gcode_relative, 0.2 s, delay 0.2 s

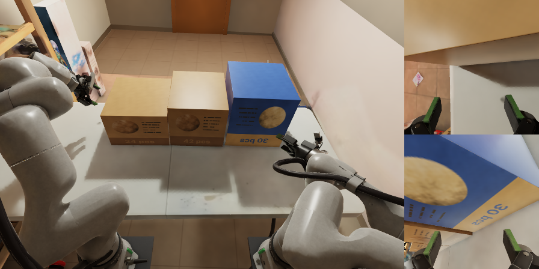R 478 -396 146, 81 51 -28, 3 -51 -86, 91. L 734 535 181, 38 -43 -82, -91 -2 -42, 90. Camera -230 22 919, 69 -4 -72, -1 -100 5

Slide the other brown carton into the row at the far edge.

M2
